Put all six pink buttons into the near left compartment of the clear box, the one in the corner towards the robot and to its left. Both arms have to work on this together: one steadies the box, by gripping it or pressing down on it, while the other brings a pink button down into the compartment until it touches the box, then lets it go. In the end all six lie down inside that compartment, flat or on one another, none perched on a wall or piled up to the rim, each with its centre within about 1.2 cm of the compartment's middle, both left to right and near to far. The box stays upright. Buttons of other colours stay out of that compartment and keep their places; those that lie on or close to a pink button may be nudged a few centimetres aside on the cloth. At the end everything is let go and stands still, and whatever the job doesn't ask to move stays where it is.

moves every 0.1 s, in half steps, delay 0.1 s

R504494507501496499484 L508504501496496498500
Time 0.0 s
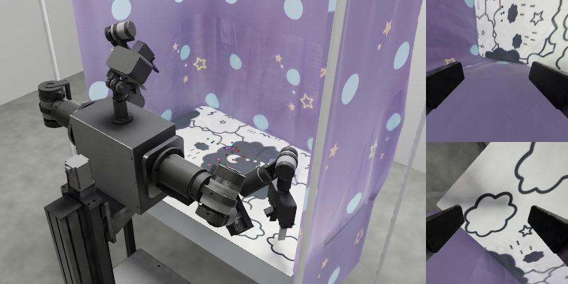C535 R553800549496600498482502598086e508769551 L433736709537583541444555438086e424731653

R503490516503494497484 L515512502492492497500
R512484538507486493494 L535522506483482493500
R518480556510480491500 L552530508477474489500
R525480577515472487500 L563534508472470487500e500508497
R531482590518464484500 L567538510470468487500e497508505
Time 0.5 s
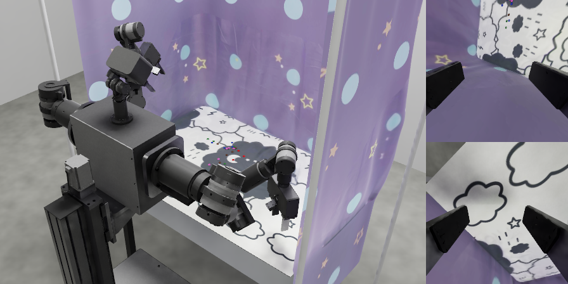C535 R557796557503600502470498595072e508767553 L443741710538586535461549422086e425730650

R532484597518462484500 L567540510468468485500
R532488597517464483500 L570538510470468484500
R532492597518462481500e510508494 L570540510468468485500
R531494595518462484500e522514486 L567538510468468485500
R534496593518462484500 L569538511468466485500e493496514
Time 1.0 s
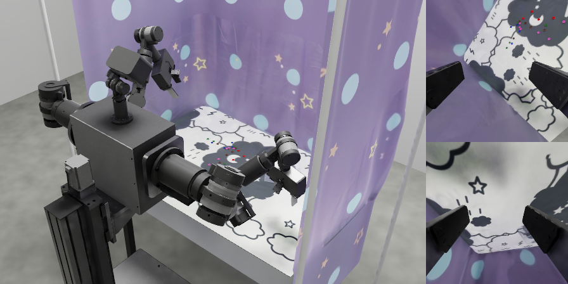C535 R566793584515596522436492577071e508765555 L463751713542588521496525403086e425729650

R534498596518462481500 L569538511470466487500e493494517
R531500595518462481500 L569538511471468485500
R532502594518462484500e537512481 L569536511470468484500
R530506585516466485500e544516477 L567536513470468484500
R531506574515470487500 L567538513470468487500
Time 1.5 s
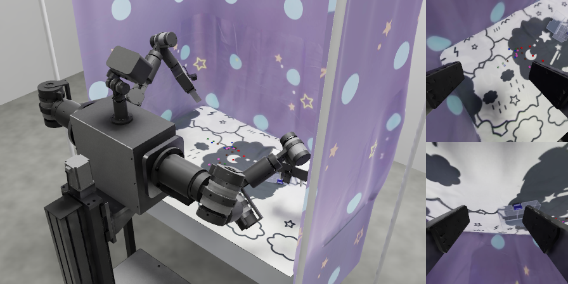C535 R576793610519588543412496547071e514766552 L483761715550586510529494404086e424726653

R523506562512476489500 L556532512475472487500
R518508551510482491500 L543526510479478489500
R511508530507488496500e521510484 L527520506485486495500e495484510
R505508514504494499500e522512483 L514514504492492497500e498486504
R502502506 L504506504
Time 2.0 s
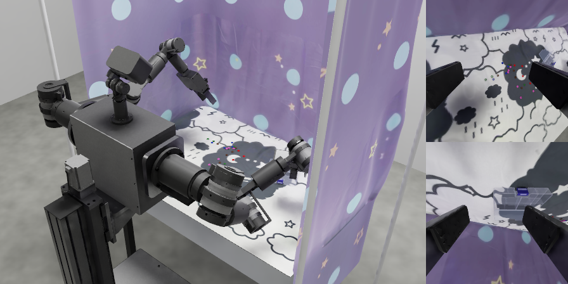C535 R581796623517583554404501529071e520768550 L496767718558582504546472416086e422723658

L499504501
L496504501
L496504501
L494504502
L496504504
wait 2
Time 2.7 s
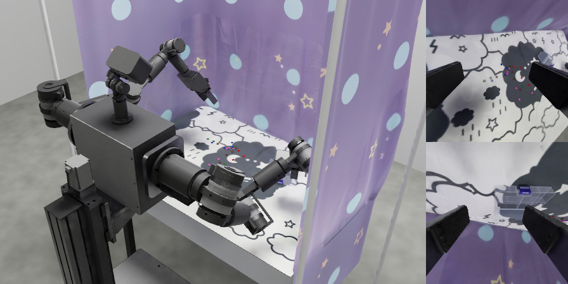C535 R581796624517582554404501529071e521768549 L497767717558581504546471416086e422722658

hold
L497506500500498503500e499498501
L494518502498496507500e498498504
L487532506498492513500e497500508
L483546507497490518500e495500507
L478558511500486521500e495500510
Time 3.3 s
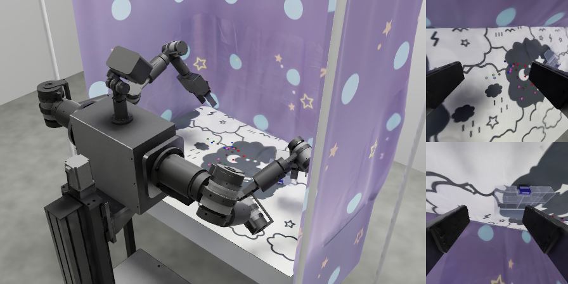C535 R581796624517582555404501529071e521768549 L495773718552585505552473419086e421723658

L474564510503486524500e495502507
L469566514505484527500e492500512
L472566514508484527500e490500516
L475562514511488525500e489500518
L481558512516490524500e489500518
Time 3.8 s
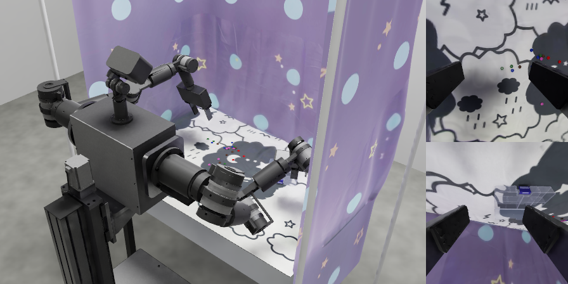C535 R581796624517582555404501529071e521768549 L488790721529595515568491428086e420723661

L492552509519494518500e488502516
L505542506522498513500e489506512
L520534496522502507500e491502514
L532526488523506501500e491496514
L544520474519508494500e484500522
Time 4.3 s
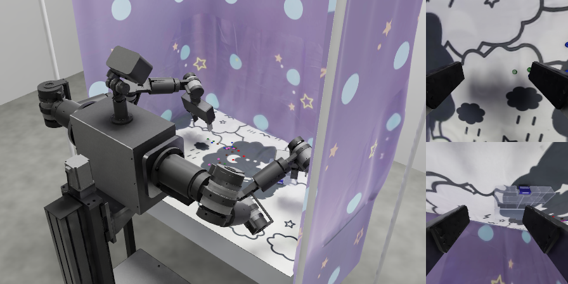C535 R581796624517582555404501529071e521768549 L489803721517593534571513431086e417724665

L553512461516514488500e483506520
L561508446514516485500e485502519
L563506429508520482500e489502512
L560500423504520480500e486502515
L555498414501520480500e491504511
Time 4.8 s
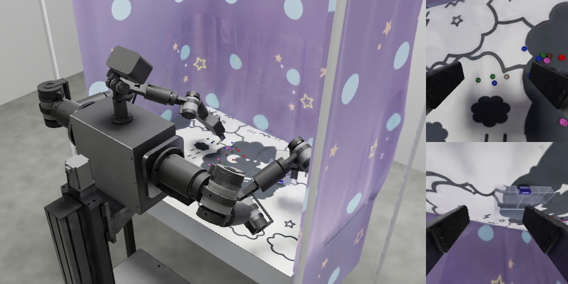C535 R581796624517582555404501529071e521768549 L505805707534585541563512423086e414724670

L546494416500518482500e492502509
L537494422497516484500e494502505
L530492434495512488500e496502504
L519494449495510491500e497502503
L510498469498506494500e496500504
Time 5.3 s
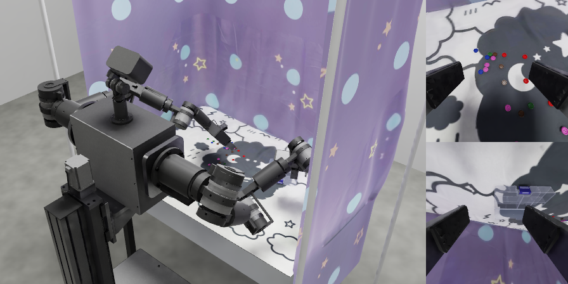C535 R581796624517582555404501529071e521768549 L515804686551579533553501415086e412724672

L504498489e499500501
hold
hold
hold
hold
R502506506500500500460 L499508511500502500460
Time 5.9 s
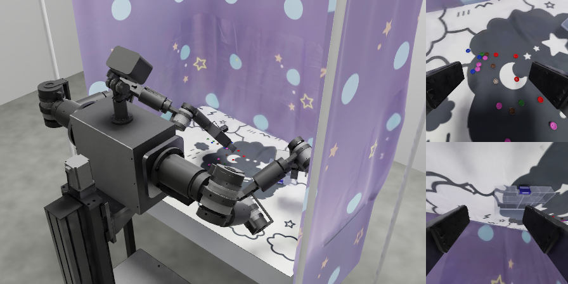C535 R581796624517582555404501529071e521768549 L516803684553578532551500414086e411725672

R504510510500500500460 L499516520500502500460
R507524520500502500474 L497522542501504499460
R510536529500502500486 L495526561501508499468
R510540526500502500494e512504492 L502532554500506497486
R510542523e512506489 L515534538500504497500
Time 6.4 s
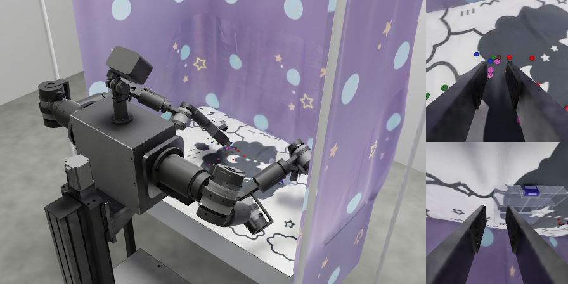C535 R582803628517582554405500530024e521768549 L516808694556577530548500412022e409728674

R509538516 L514526519
R504534510 L513516502500502500500
R501528504500502500500 L507508499
R501524501
R501516501
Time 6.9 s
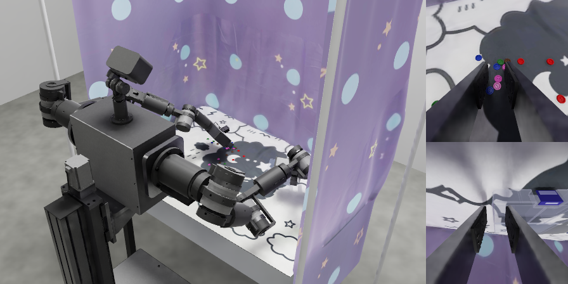C535 R584811632518582554405500531023e522769547 L519813698557577529546500411019e411732671

R500508500
R500502500499500499477
R500502500499500499477e507504493
Re507504493
hold
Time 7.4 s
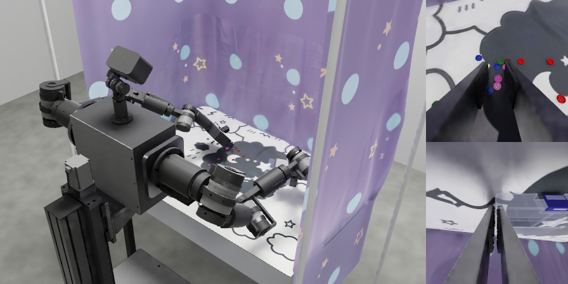C535 R584813632519582554405501532002e522770546 L519813698557577529546500411019e411732671

hold
hold
hold
hold
hold
hold
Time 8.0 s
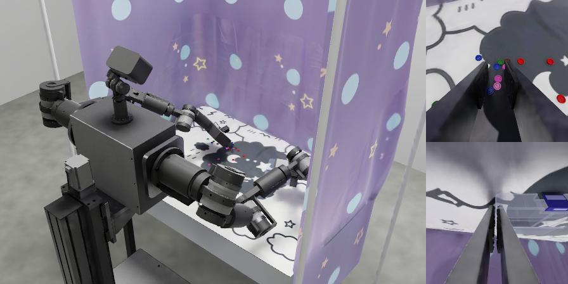C535 R584813632519582554405501532002e523770546 L519813698557577529546500411019e411732670

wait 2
L501502499
L501504499
L501504499
L501504499
L501504499
L500504500
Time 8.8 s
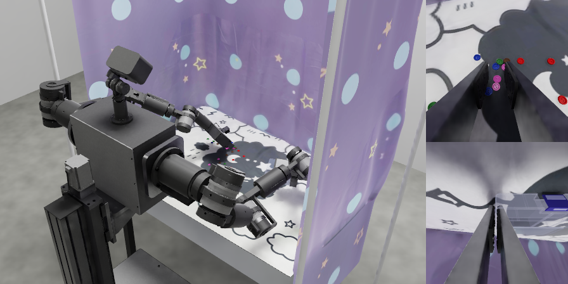C535 R584813632519582554405501532002e523770546 L519814697557577529546500411019e412733670

L500504500
L500504500
L501504499
hold
L500504500
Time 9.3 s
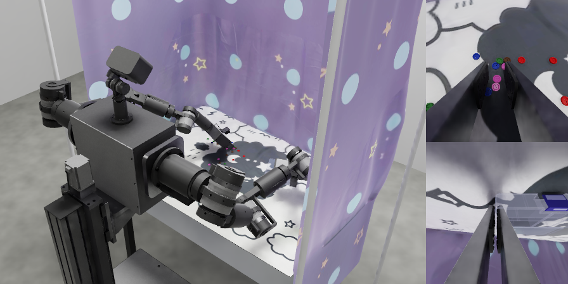C535 R584813632519582554405501532002e523770546 L519815697557577529546500411019e412733669

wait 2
L500500500
L500498500
hold
L500500500500500500488
L499502499500500500488
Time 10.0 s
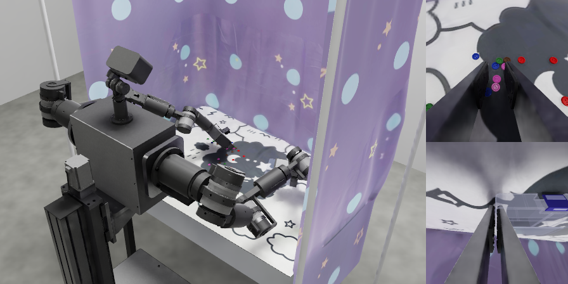C535 R584813632519582554405501532002e523770546 L519815697557577529545500411015e412734669

hold
hold
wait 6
R497500500 L503498503
R493498501 L505496503
R487498501 L504492502
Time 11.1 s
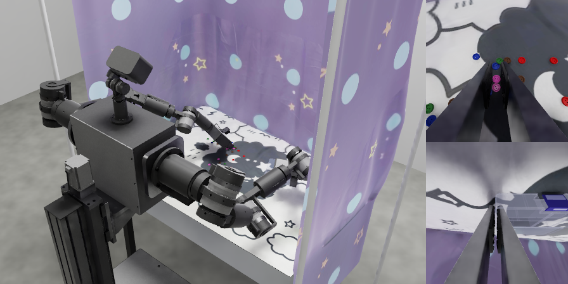C535 R584813632519582554405501532002e522770546 L519815698557577529546500411010e412733669

R483500499 L503488500
R480500499 L506484492501502499500
R480500499 L510482481503504497500
R486500499 L525476456506510492500
R492500499e503508492 L538470434509516486500
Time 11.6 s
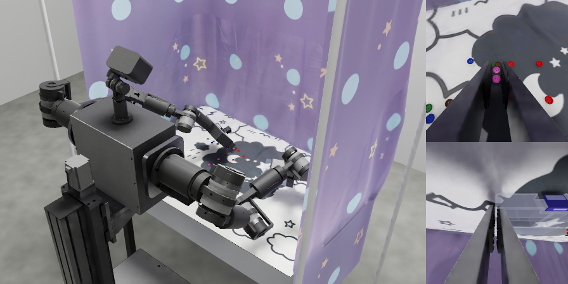C535 R580813632519582554405501532002e520772545 L522811693559576528543500410010e413732669

R496498501e509506492 L543472419512520484500
L549476411512522484500
L551480410512524484500
L550484408514522482500
L550490405514522482500
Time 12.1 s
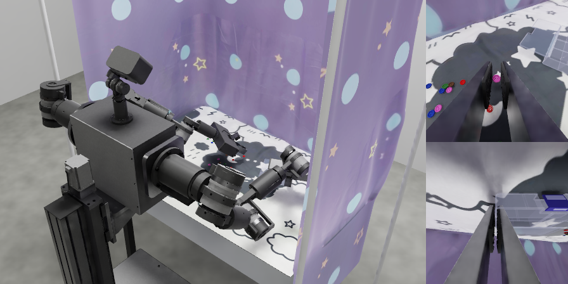C535 R578812632519582554405501531002e520773545 L534804671575562523526505404010e414735666

L550494405512522484500
L548498409511520485500
L547502411511520485500
L537508427509516486500
L528512444506514489500
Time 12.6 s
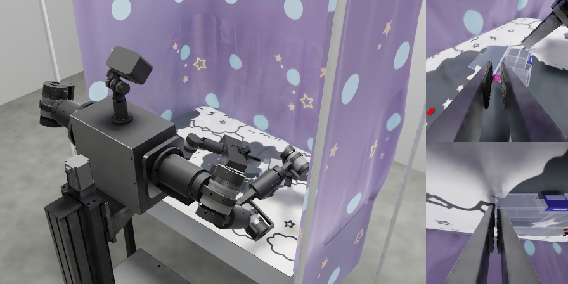C535 R578812632519582554405501531002e520773545 L547803648587548514509513401010e418746653

L517514461505510493500
L508514479
L503508492
hold
hold
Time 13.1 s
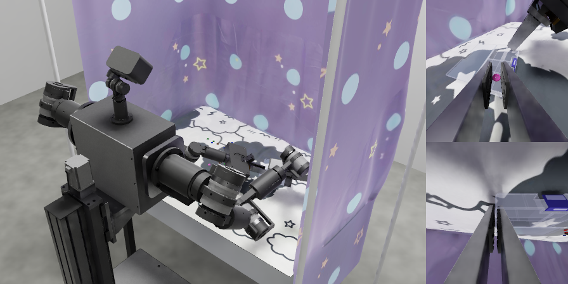C535 R578812632519582554405501531002e520773545 L551806640589544511504515401010e418752645

hold
L494504502500500500495
L490506506500500500495
L490506506501502499495
L491506508501502499506
L494506505
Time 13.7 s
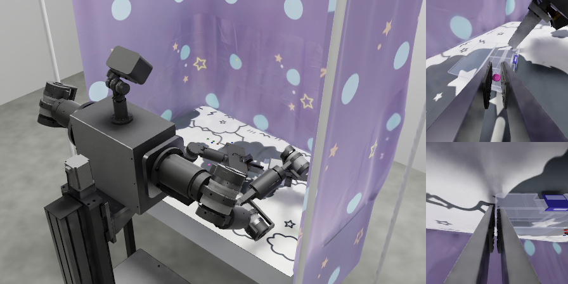C535 R578812632519582554405501531002e520773545 L549807641590543510504516401010e417753647

hold
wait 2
L500500497
L502502496
L502502496
L502502496
